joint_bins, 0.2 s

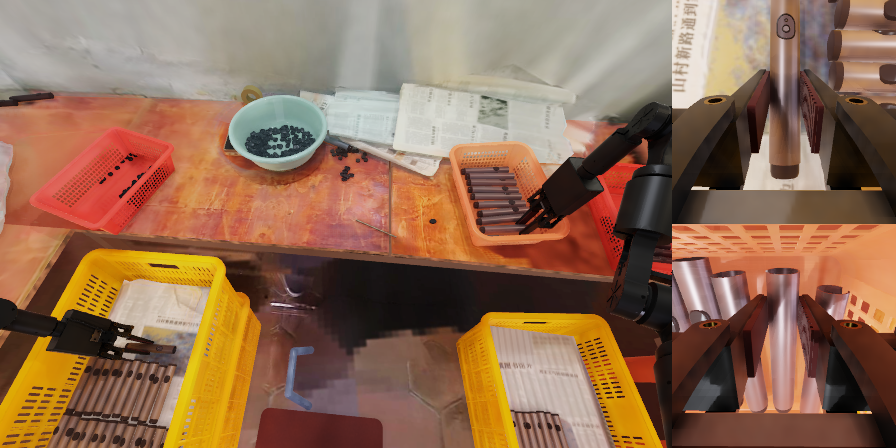R joints -35 48 115 -39 21 113 66, 651 -529 34, -2 9 -100, -99 -11 1, 22. L joints 103 69 -108 -95 -69 82 84, 285 514 -197, 1 -49 -87, -100 -2 0, 21. Camera 167 -51 751, 53 4 -85, 9 -100 0

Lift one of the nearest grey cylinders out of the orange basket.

128 128 128 128 128 128 128 0 128 128 128 129 128 128 128 0
